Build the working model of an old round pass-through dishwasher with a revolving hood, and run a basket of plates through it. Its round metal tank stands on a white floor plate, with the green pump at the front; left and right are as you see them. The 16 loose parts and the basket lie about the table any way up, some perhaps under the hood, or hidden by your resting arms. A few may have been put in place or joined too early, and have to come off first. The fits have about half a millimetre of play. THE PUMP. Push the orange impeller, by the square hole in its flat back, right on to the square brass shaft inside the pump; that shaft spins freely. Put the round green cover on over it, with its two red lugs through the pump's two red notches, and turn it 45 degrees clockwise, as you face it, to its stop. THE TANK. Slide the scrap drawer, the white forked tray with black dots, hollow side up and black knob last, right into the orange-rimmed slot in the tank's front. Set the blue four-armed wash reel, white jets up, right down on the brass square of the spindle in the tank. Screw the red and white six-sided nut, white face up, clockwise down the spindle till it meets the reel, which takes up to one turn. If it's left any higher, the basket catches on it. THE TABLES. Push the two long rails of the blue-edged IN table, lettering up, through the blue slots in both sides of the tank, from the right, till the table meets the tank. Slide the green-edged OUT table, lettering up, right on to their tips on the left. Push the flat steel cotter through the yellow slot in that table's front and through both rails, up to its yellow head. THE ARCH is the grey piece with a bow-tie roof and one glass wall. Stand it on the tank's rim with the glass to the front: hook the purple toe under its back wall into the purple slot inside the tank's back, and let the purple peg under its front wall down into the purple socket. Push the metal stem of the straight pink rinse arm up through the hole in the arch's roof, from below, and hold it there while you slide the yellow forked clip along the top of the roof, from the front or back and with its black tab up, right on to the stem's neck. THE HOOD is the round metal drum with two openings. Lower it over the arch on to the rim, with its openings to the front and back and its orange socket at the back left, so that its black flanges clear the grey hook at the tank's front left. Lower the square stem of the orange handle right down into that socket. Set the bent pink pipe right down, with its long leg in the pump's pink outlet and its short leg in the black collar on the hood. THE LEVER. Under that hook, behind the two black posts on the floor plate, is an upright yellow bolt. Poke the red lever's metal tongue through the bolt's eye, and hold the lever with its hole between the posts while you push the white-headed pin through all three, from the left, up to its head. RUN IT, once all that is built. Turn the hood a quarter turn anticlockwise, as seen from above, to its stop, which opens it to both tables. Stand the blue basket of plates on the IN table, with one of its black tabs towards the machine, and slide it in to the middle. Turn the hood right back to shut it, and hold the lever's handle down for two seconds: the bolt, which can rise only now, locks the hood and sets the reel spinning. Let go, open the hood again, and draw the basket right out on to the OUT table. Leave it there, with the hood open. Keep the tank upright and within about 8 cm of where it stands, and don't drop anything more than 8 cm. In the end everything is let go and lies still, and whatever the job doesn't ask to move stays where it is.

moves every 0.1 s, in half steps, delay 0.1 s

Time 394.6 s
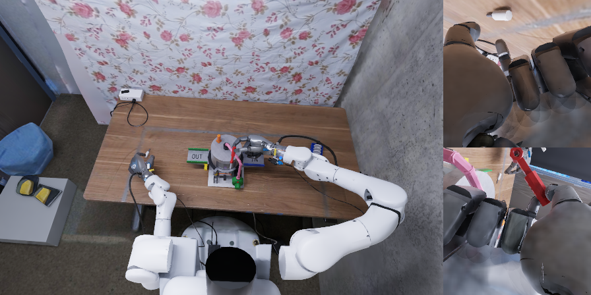C559 R523732391410517461525446420012e631679312 L412796417511582556402499520025e448766278

L495510512498494498500
L494512510496494498500
L496506508
L500502504
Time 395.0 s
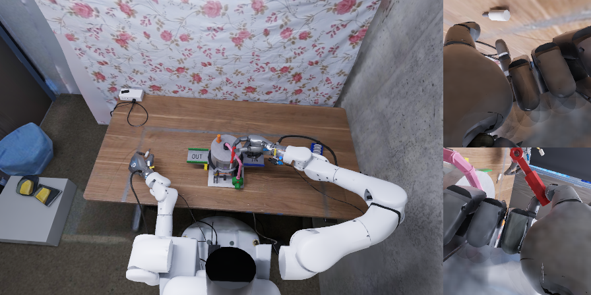C559 R523732391410517461525446420012e631679312 L410798419509583555401500516025e449766282

L500504500
L500506500
L500506500
L500504500
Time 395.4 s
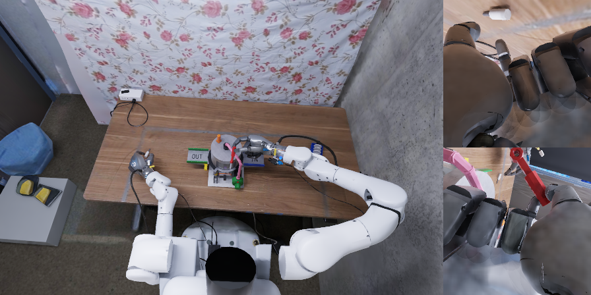C559 R523732391410517461525446420012e631679312 L410798419509583555401500516025e449766283

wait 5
L502492498498512504500
L502482498496524508500
L496474494495530512500
L496472494493532514500
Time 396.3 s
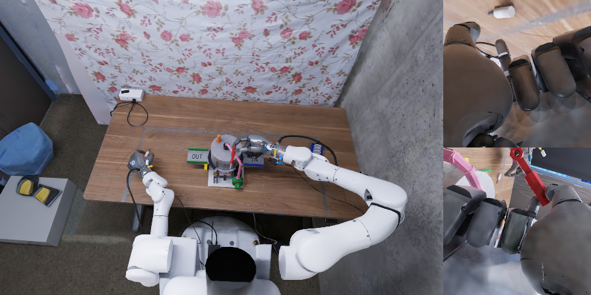C559 R523732391410517461525446420012e631679312 L411796420512584553403498524025e445765281

L492470494493534514500
L494472494495534514500
L492472492495534514500
L494474494493534514500
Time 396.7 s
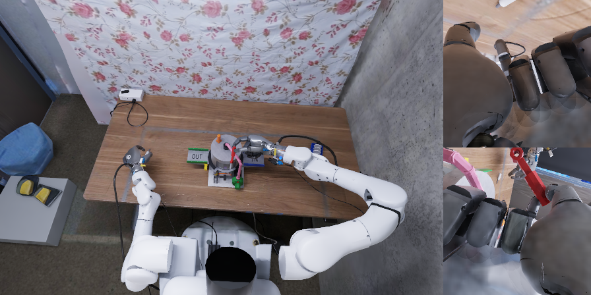C559 R523732391410517461525446420012e631679312 L411791420517587546412492548025e429762276

L490470494493534514500
L492470496495534514500
L490472494495532514500
L490476494493532514500
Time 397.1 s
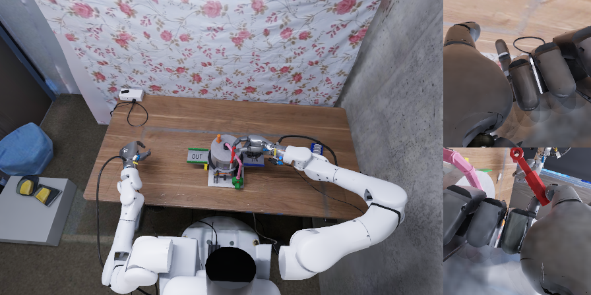C559 R523732391410517461525446420012e631679312 L412784419520591536431487571025e414754274

L490474496493534514500
L488474497493534514500
L488474499493532514500
L490472500495532514500
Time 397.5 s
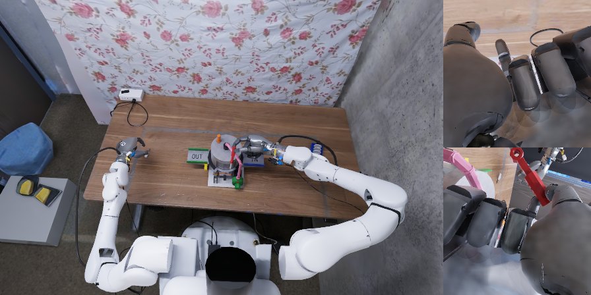C559 R523732391410517461525446420012e631679312 L411779418520595526452486587025e403745276

L490468502495534514500
L490470502493534514500e458442540
L488470505495530512500
L492476502496526510500
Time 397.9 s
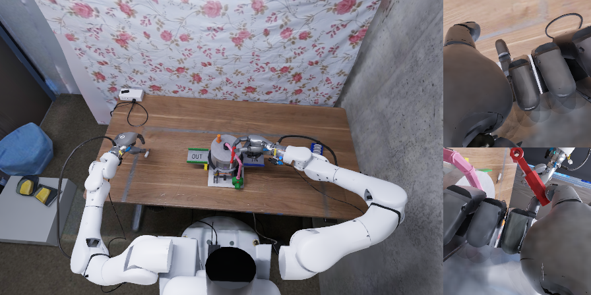C559 R523732391410517461525446420012e631679312 L411773418517597517476487596025e395736283

L494490500496514506500
L496498502
hold
hold
